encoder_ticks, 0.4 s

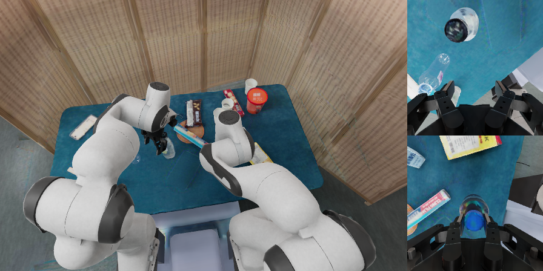R joints 11 -36 10 -165 5 128 45, 300 -148 209, 0 -4 -100, -96 -27 1, 32. L joints 2 -15 -19 -141 4 110 -16, 362 167 234, -23 23 -95, -73 -69 1, 70. Camera -142 -26 1190, 50 -3 -87, -5 -100 1
2175,1635,2156,171,2102,3507,2564,32,2067,1878,1834,442,2096,3304,1863,70

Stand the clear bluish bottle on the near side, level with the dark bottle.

2244,1650,2217,178,2173,3521,2644,0,2114,1959,1864,531,2178,3266,1893,70
